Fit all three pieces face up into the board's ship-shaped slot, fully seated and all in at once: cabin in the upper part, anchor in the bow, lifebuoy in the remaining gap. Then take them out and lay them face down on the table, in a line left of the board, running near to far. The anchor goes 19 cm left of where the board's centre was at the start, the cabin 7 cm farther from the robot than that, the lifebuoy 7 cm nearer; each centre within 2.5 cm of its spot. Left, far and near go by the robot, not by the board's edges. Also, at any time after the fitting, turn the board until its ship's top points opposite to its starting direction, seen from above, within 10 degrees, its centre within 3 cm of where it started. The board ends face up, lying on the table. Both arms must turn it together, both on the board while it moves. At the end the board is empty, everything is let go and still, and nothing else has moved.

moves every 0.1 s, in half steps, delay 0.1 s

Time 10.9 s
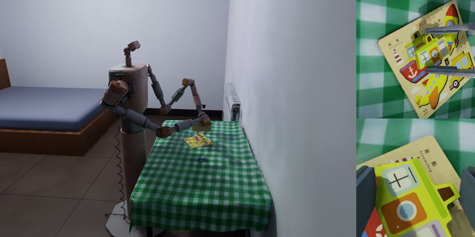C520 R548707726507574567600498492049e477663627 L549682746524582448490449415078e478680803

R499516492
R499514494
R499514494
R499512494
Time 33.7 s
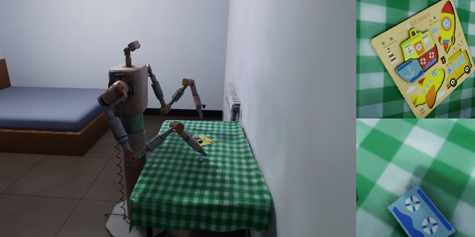C520 R544706642565573522532499405073e439683576 L549682746524582448490449415078e478680803

R500514498
R500510498
R498506498
hold
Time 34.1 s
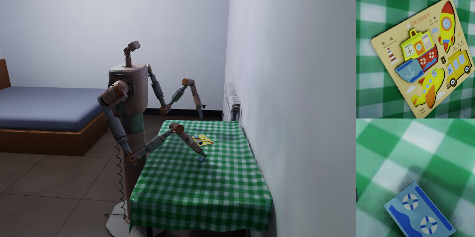C520 R544708642565573521532500405073e438683575 L549682746524582448490449415078e478680803

hold
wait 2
R496500502500512500500
R494498505500524500500
R491500507498526500500
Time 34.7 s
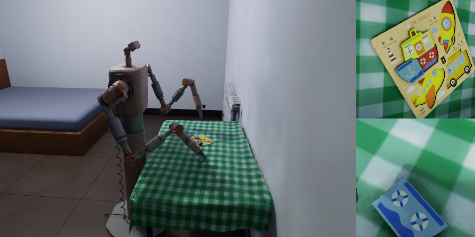C520 R544709640566573515522499403073e437684578 L549682746524582448490449415078e478680803

R492500503498526500500
R492506501498524500500
R494510499498522498500
R496510498500518498500
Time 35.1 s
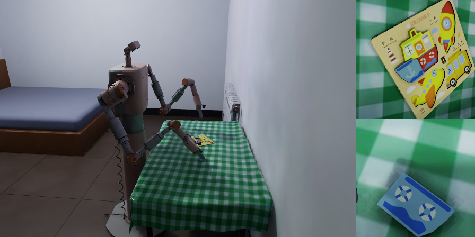C520 R542709640568573501504497400073e437687586 L549682746524582448490449415078e478680803

R498512498500508500500
R500512498
R500510496
R500504498
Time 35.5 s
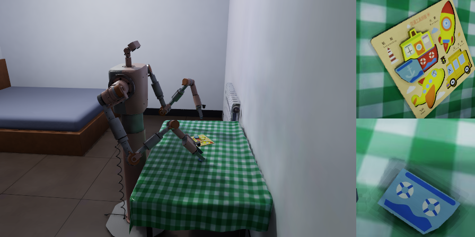C520 R542711640569573499501498400073e435688589 L549682746524582448490449415078e478680803

hold
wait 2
R500508498
R500512496
R500514496
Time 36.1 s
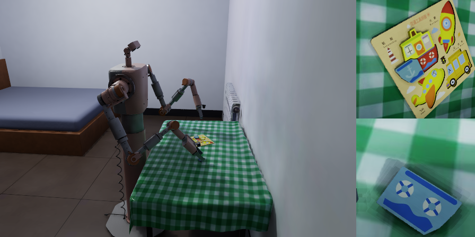C520 R542712640569573499501498400073e435688589 L549682746524582448490449415078e478680803

R500514498
R500514500
R500510500
R500506500
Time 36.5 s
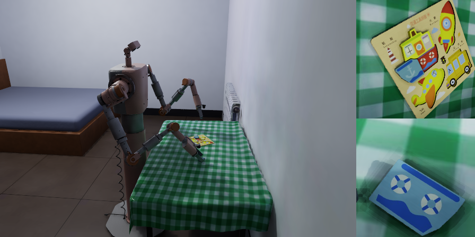C520 R542715640569573499501498400073e434688588 L549682746524582448490449415078e478680803

hold
hold
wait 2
R500498500500500500495
R500496500500500500495
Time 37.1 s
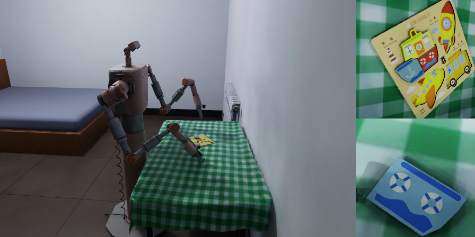C520 R542715640569573499501498400070e434688588 L549682746524582448490449415078e478680803

R500496500500500500492
R500498500500500500492
R500500500500500500492
R500500500500500500492
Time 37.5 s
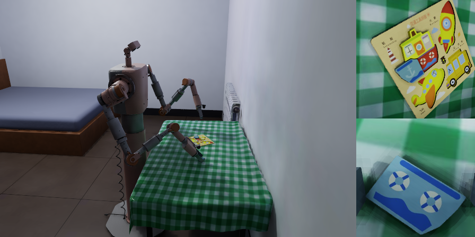C520 R542715640568573499501498400060e434688588 L549682746524582448490449415078e478680803

R500500500500500500492
R500500500500500500492
R500500500500500500492
R500500500500500500495
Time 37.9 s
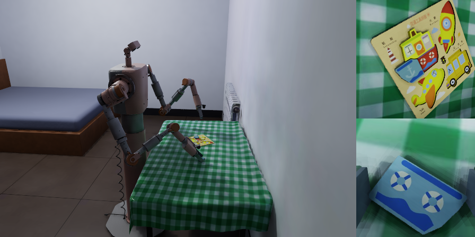C520 R542715640568573499501498400056e434688588 L549682746524582448490449415078e478680803

R500500500500500500495
R500476504500500500506
R503450508
R504462504
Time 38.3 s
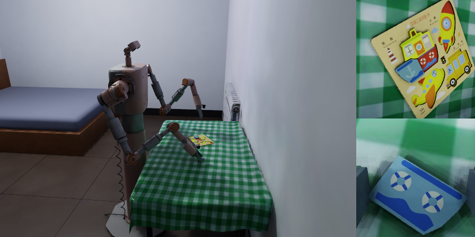C520 R541712639568574498500497400057e435688589 L549682746524582448490449415078e478680803

R502486502
hold
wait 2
R501494530500490500500
R503486560500480502500
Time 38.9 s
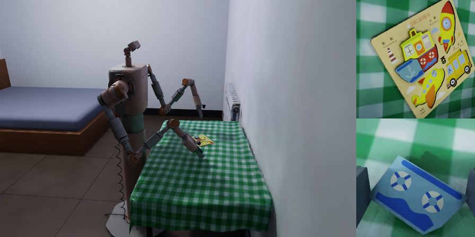C520 R542709642568573500503497400057e438687590 L549682746524582448490449415078e478680803

R502482572502476502500
R501488546502486500500
R501496548502486500500
R501498564502478500500
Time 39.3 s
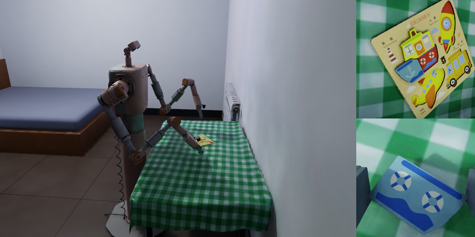C520 R542707653567573510516498401057e441687592 L549682746524582448490449415078e478680803

R502498574502474500500
R502498572500476500500
R502498574502476502500e519498530
R502498574502476502500e517498530
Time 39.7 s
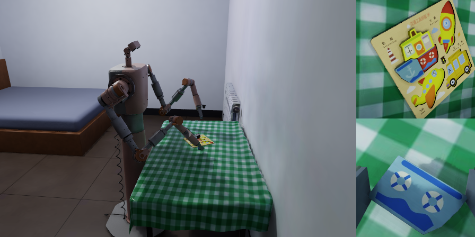C520 R542707669564574523535499406057e446686596 L549682746524582448490449415078e478680803

R500500574502476502500
R502498574502476500500
R502498574502476500500
R500498574502476500500
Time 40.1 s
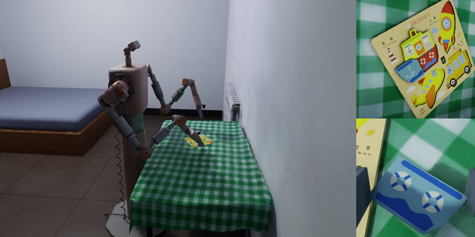C520 R543706684558574535551500414057e450684601 L549682746524582448490449415078e478680803

R500500574502476502500
R502500574502476502500
R502498572502476500500
R502498574502474500500
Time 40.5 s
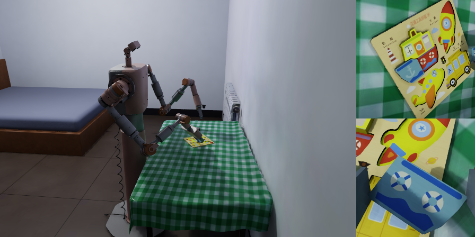C520 R543706699551573545566501424057e457681606 L549682746524582448490449415078e478680803

R500498574500476502500
R501504566500478502500
R500508558502480500500
R501510546502484502500
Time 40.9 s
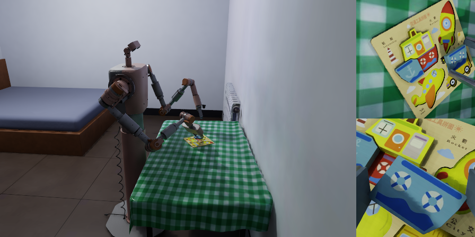C520 R543707713542573554578502437057e462678612 L549682746524582448490449415078e478680803

R500510538500488502500
R501506530500490500500
R500504518500494500500e520486496
R500508502e514492484
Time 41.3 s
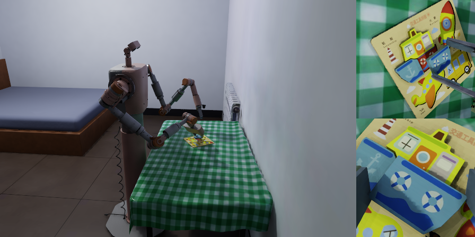C520 R543708719537573557582503443057e465676614 L549682746524582448490449415078e478680803

R500514496
R499516494
R499514494
R499514494
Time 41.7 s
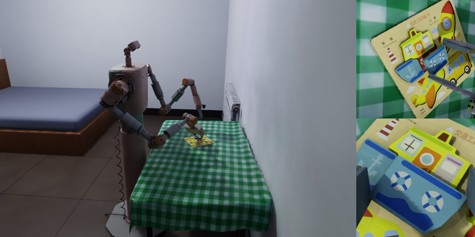C520 R543710719537573557582503443057e466675613 L549682746524582448490449415078e478680803

R499514494
R500512496e506496485
R500506498e509494487
hold
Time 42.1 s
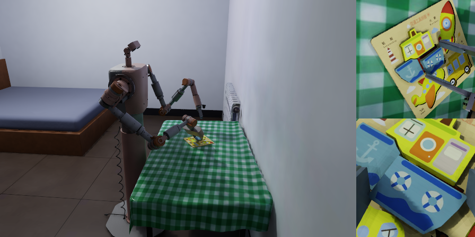C520 R542713718537573557582503443057e466675612 L549682746524582448490449415078e478680803

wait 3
R501498506
R501496512
R503496512
R505498511
